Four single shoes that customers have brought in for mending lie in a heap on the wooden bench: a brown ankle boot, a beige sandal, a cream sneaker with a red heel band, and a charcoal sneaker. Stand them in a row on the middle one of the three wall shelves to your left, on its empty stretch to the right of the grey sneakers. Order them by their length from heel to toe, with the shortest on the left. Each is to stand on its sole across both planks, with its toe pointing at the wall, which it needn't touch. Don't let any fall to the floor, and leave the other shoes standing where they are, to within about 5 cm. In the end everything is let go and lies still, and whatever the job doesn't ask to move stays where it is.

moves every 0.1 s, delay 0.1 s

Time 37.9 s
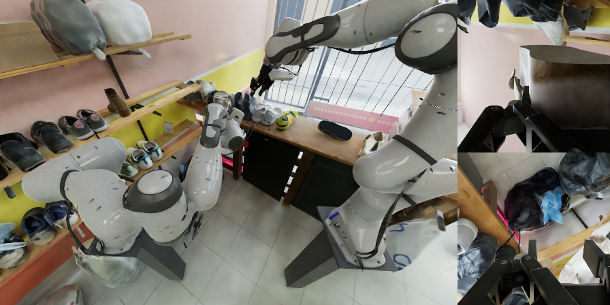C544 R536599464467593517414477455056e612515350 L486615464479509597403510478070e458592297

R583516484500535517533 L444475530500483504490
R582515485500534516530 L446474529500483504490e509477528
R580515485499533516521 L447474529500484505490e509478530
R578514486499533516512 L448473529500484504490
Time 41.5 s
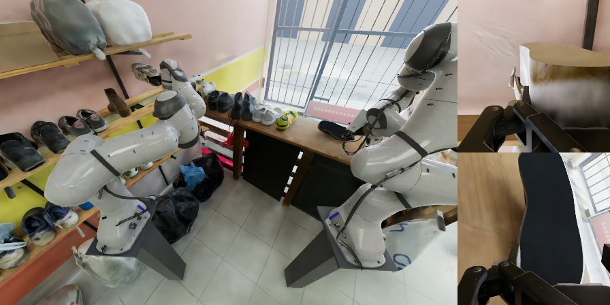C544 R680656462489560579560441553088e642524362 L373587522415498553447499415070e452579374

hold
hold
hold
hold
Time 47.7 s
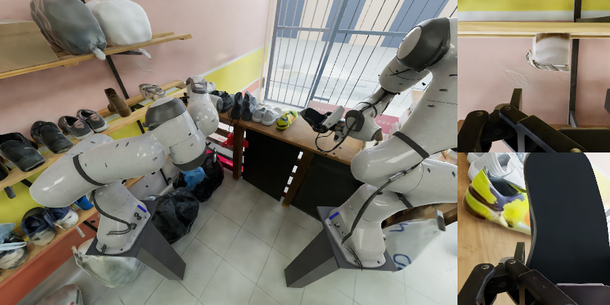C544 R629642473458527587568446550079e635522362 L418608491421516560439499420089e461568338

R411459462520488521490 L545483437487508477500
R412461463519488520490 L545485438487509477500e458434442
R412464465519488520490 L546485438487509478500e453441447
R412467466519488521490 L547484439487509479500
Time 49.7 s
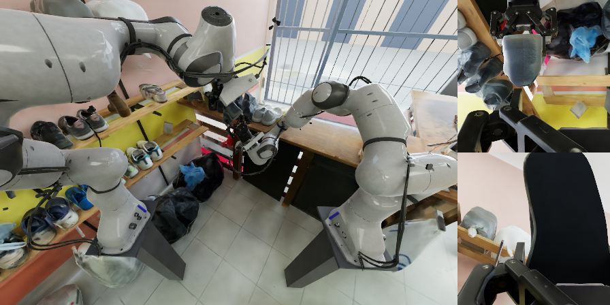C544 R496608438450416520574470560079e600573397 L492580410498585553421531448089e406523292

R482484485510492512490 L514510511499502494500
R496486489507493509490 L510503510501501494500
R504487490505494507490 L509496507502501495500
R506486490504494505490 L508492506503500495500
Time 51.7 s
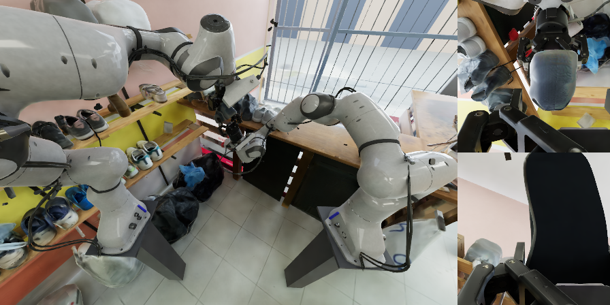C544 R490603433460409507572473564079e593582396 L496583412505585552422536448089e407521294

hold
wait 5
L499504506497499500500
L498508512495497500500
L497520521494496500500
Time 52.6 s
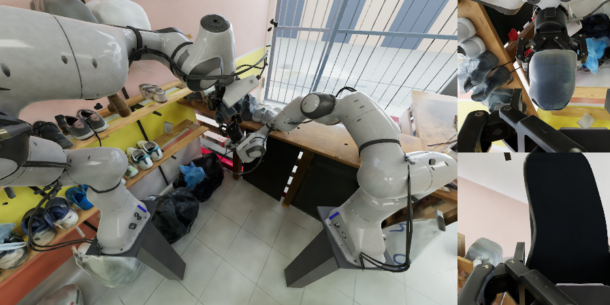C544 R490603433459409507572473564079e593582396 L495584413504586552422535448089e408521295

L499530527493496500500
L503536528494497499500
L505538526496498499500
L506531521
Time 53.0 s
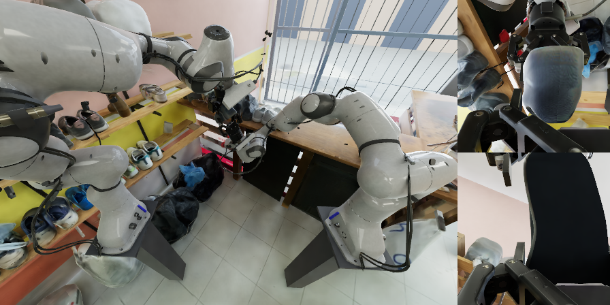C544 R490603433459409507572473563079e593582396 L493593420502588547424532443089e412519302

L505525516
L504514509
L503506504
L502501502502499500460
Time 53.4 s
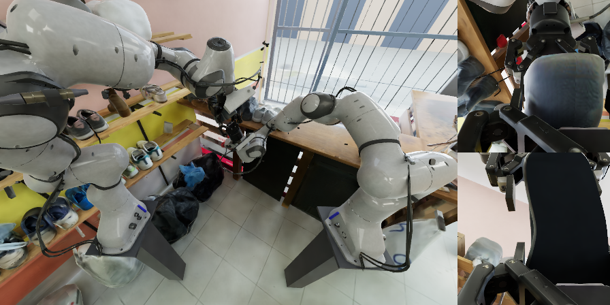C544 R490603433459409507572473563079e593582396 L494601424503590544424531443089e414518309

L502499502502499500460
L501499502502499500460
L500499502502498500460
L499501500501498500460
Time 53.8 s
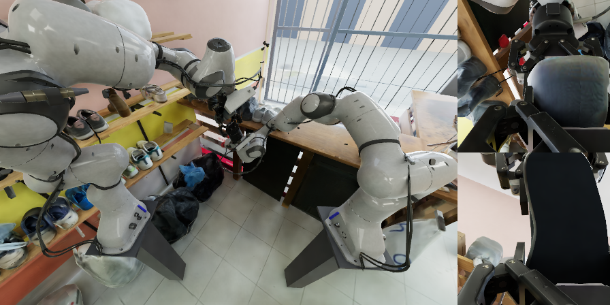C544 R489603433459409507572472563079e593582396 L495601425503589545424532444066e414518310

L499501500501498500460
L500501500500499500460
R500498499
R501498499
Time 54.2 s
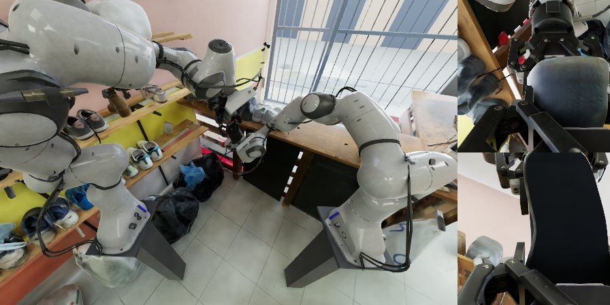C544 R489604434459409507572472563079e593582396 L495601425502589546424532443066e414518310

R501498499
R501498499
R501498499
R501498499
R501498499
R501498499
R501498499
R501498499
R501498499
R501498499
R500498499
R500498499
R500498499
R500498499
R500498499
R500498499501500500514
R500498499501500500510
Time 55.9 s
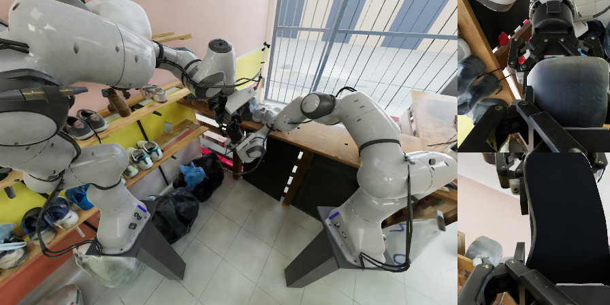C544 R490604434459409508572473563079e593582396 L495601425502589546424532443066e414518310

R500498499501500500510
R498501500500500499505
R498509504500501496500
R499513506499501496500 L500496501
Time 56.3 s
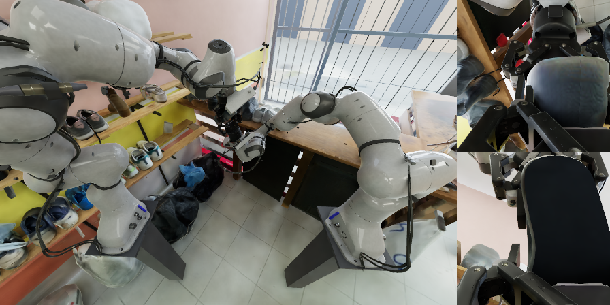C544 R490600432463407506573475563089e592581396 L495602425503589545426532441065e414517311

R499514506499501496500 L500496501
R499513506499501496500 L500495501
R500510505499501497500 L499496501
R500506503 L499496501
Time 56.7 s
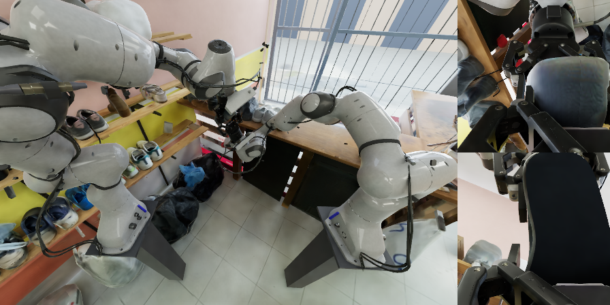C544 R489602433460409506573472563089e592581396 L495602425503589545425532442065e414517311

R500503502 L499496501
R504510500 L499496501
R508518499 L499497501
R516536496 L499498500
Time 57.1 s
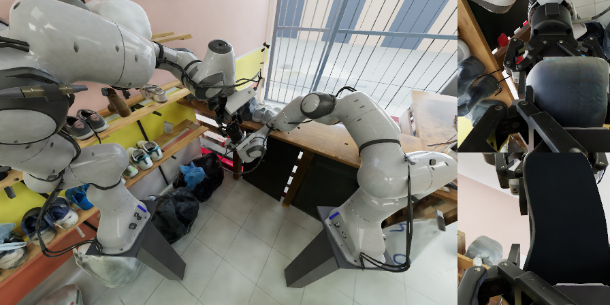C544 R490604434458409507573472563089e593582396 L495601425503589546424532443065e414517311

R523550494
R541556491502499497500
R556556490503499493500
R573538492503500484500 L493500503500499501490
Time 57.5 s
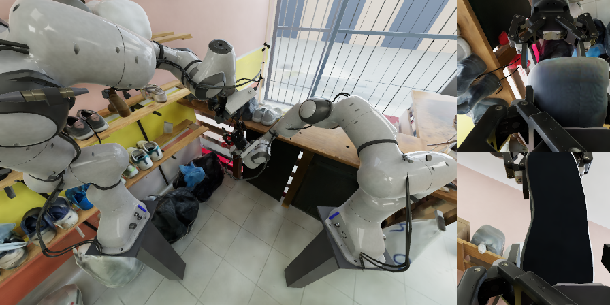C544 R499622433453412510572469562089e597587398 L495601425502588547424532443065e414518310

R585517494503501476500 L486499506501498502490
R591499493503501469500 L473499511502497506490
R592486490503501464500 L461500516504497508490
R588482486502500461500 L447500521505496512490
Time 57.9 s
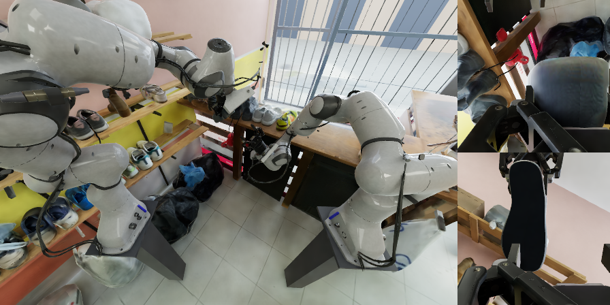C544 R526632437434426512565452559089e611577398 L490600428499588547424530442065e415518309

R585481482502501460500 L436500525507495514490
R582484479501500460460 L429500527508494516490
R580486479500500461460 L426499528508494517490
R580488480499500462460 L425499528509494517490
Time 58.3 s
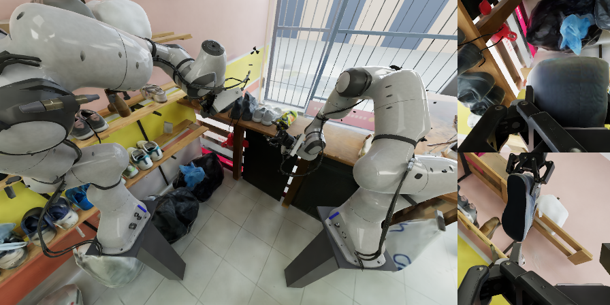C544 R555631437411457514543429556076e625550390 L472600436485584552423523440065e417520306

R580489482499500463468 L424498528509494517490
R581490484499501463477 L425498528509494517490
R581491486498501463486 L426498529509494517490
R581492487498501463500 L427498530510495517490
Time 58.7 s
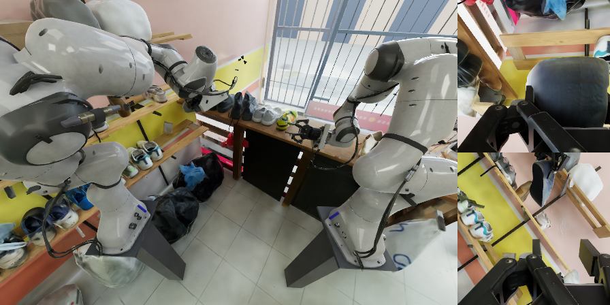C544 R580631436402488518520418554045e630532376 L453599444469577556424516436065e421523304

R581493488498501464500 L428498531510496517490e532523496
R582494489498501464500 L429499530510496517490
R583495490498501464500 L430500530510496517490
R584496492499501464500 L430500530510496518490
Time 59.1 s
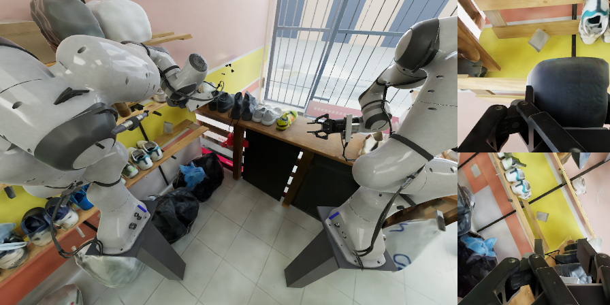C544 R608631435406525522490417555043e633520358 L431597453454567559427509433065e428527305

R584497493499502464500 L430500530509496517490
R586497496499502464500 L431500531509497516490
R587497497498502463500 L432501531508497515490
R589496499498502463500 L433503532508497514490
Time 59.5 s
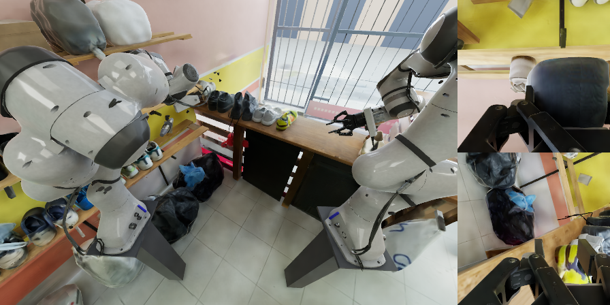C544 R635632433422557526463426556043e633514345 L410596463441554561429502429065e438534310

R590496501498502463500 L435504533508497512490e539534542
R591496502499502464500 L436506534507498510490
R592496502499502464500 L436506535507498509490
R592497502499502464500 L437508536506499508490
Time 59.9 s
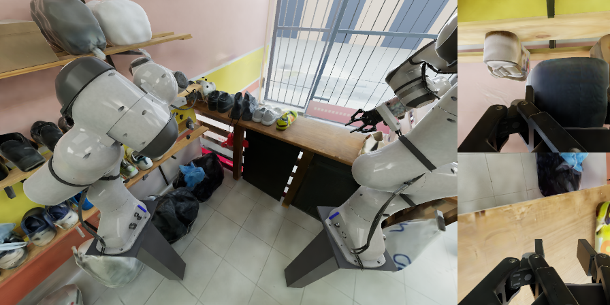C544 R663633433450582528441444558043e633512338 L389597473433543560432497427065e447541323

R593496503499502463500 L439508539506499506490
R592499505499502464500 L443509541505500504490
R591502507499502465500 L446509543505500502490
R577519511498501472500 L454509541504501500490
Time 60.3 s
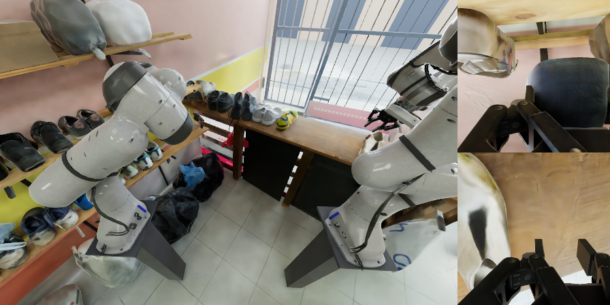C544 R692632432485594530427469561043e634512337 L368599482429537560434493425065e452547342

R564536516497501478500 L460509538504501499490
R543542519497499486500 L473507532504502498490
R529542521497497491500 L482505526504502498490
R517528520498497495500 L495503519504502498490
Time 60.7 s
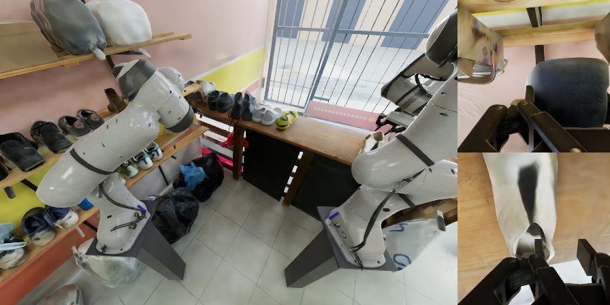C544 R709641433505596529425484564043e636515346 L354602491428536559434492425065e449551359

R511514518499497497500 L503501513504502498490
R507503516500497498500 L508500509504502497490
R505497514501497499500 L508499507504502497490
R503496513502497499500 L507499506504502497490
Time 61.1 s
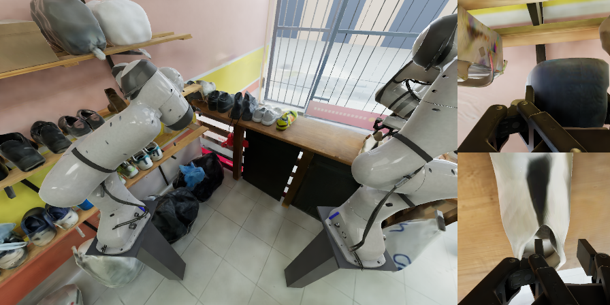C544 R712647435507596527425488565043e638518353 L352602494428535560434492425065e448552363

R502497512501497499500 L505500504504501497490
R501499509501497499500 L503500503503501498490
R500501506
R500502503
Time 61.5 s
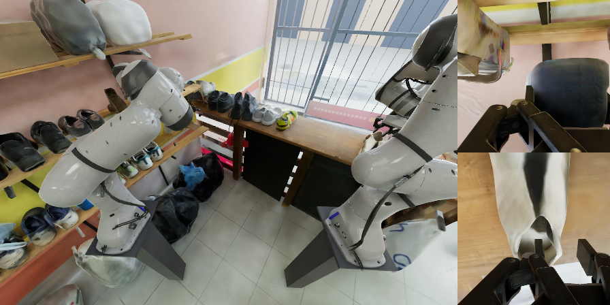C544 R712646437508596528423487563043e638518354 L354602495430535562433496426065e448552363

hold
hold
hold
hold
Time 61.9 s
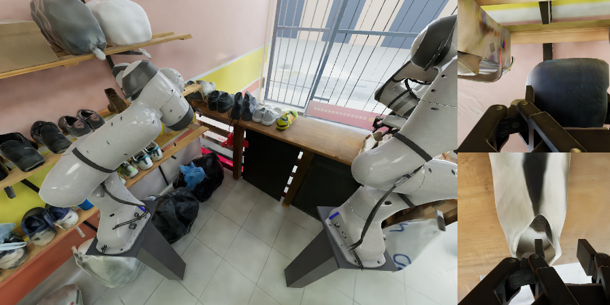C544 R712646438508596528423488562043e638519355 L353602496430535562433497426065e448552363

hold
R496506501499499499500 L499510500498500499490
R493514502499498497500 L499519500497500497490
R493530506499497496500 L497535501495499494490
R493545509499497496500 L497546502494499491490
R497549508498498497500 L498544503495500491490
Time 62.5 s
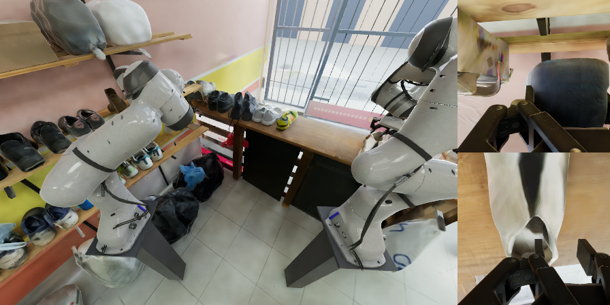C544 R711650440509595529421489560043e638520357 L353609495430538561433495426065e448553365

R502547507 L500536503496500492490
R506536508 L503524503498501494490
R508526509 L505516503499501495490
R507515507 L507508502499501496490
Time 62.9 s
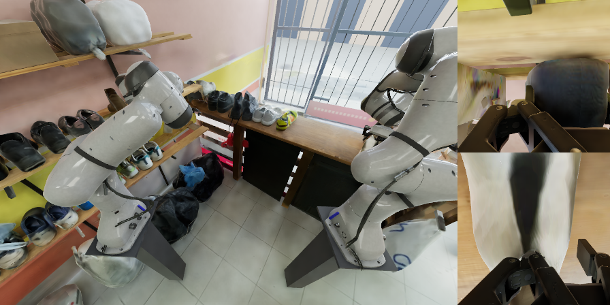C544 R710665442510596527420492560043e641526366 L351621495432543559433496426065e446554370

R505506505 L506503502500500497490
R503501504501500499460 L507501502500500497524
R503500504501500499460 L507501502500500497524
R502501503501500499460 L506501502500500497524
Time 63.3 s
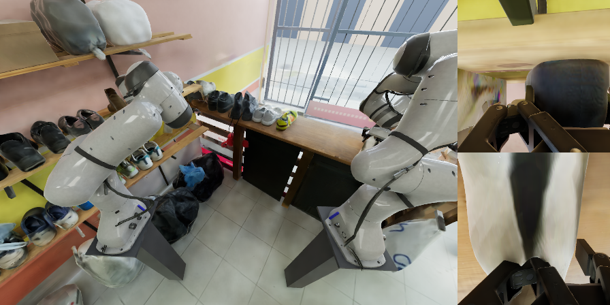C544 R711666442510596527420491560035e643528368 L351621495432544559433496426069e445554371

R502501502500500499469 L506502501499500497517
R501501502500500499477 L505502500499500497508
R501501501500500499480 L503502499
R502501501500500499480 L501501498
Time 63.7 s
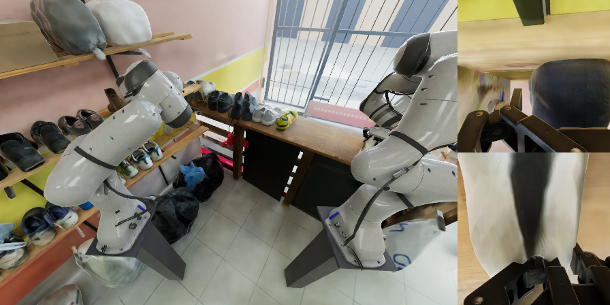C544 R711666443510596528420491560020e643528368 L352621496433544559433497426089e445554371

R502501501500500499480 L500501498
R502501501 L499501498
R502501501 L498501498
R501501501 L498501498
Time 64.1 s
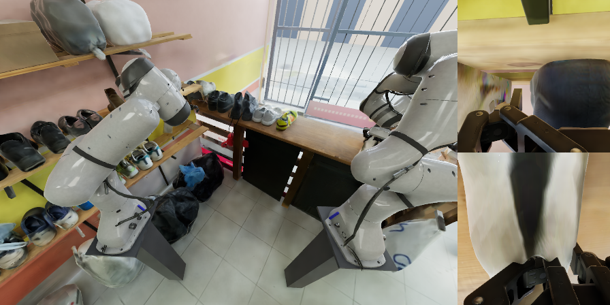C544 R711666443510596528421491560020e643528368 L353621496434546559433499426089e444552370

R501501501 L499500498
R501501501
R501501501
R501501501
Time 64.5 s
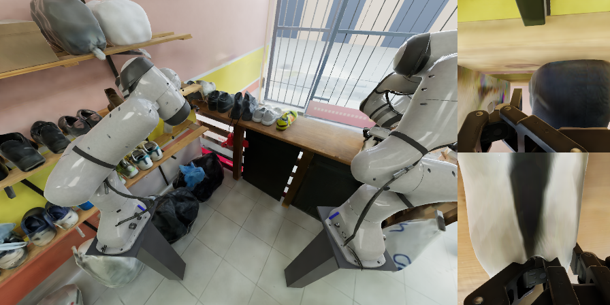C544 R711666443510596528421491560020e643528368 L352622496433546559433497426089e444552370

R501501501
R501501501
R501501501
R501501501
R501501501
R501501501
R501501501
R501501501
R501501501
R501501501
R501501501
R501492501 L505495495
R501483501 L511491490
R501461501 L524483478
R501440500 L536476469
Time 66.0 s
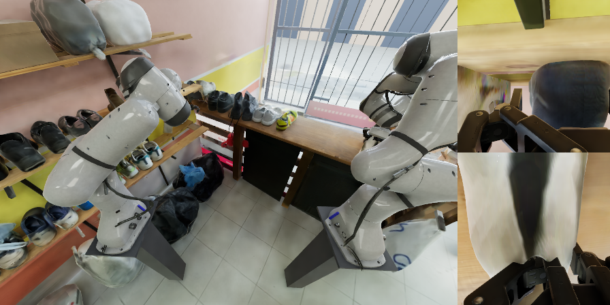C544 R712665443511595528420492559019e642527366 L355620494433545559433497426089e446551365

R497417499500500501490 L551478457
R491401496500500503490 L562483450
R469408492500490503490 L570488449499504498460
R448420489500480502490 L574491452498508499460
